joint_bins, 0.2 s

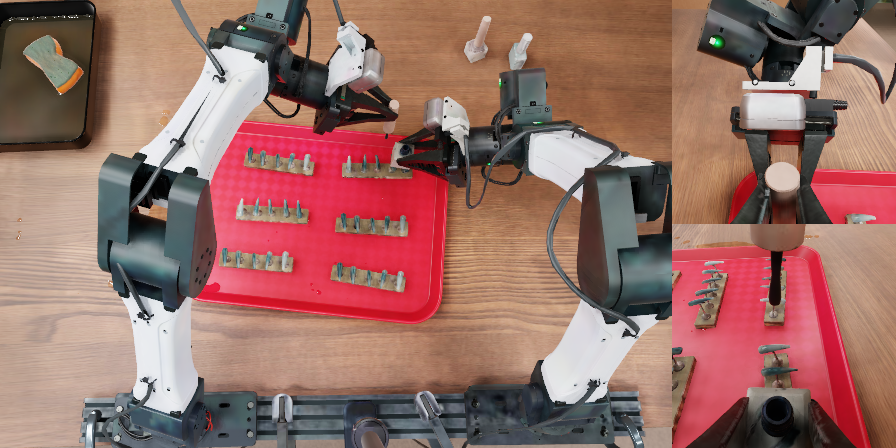R joints 4 114 61 -12 -64 -59, 374 -83 84, 14 91 -39, 98 -18 -6, 28. L joints -18 124 103 -51 67 64, 388 -42 192, -18 -92 -36, -98 15 10, 13. Camera 20 34 891, 29 -1 -96, -3 -100 0

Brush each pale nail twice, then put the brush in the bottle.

128 128 128 128 128 128 0 134 131 122 117 124 128 0
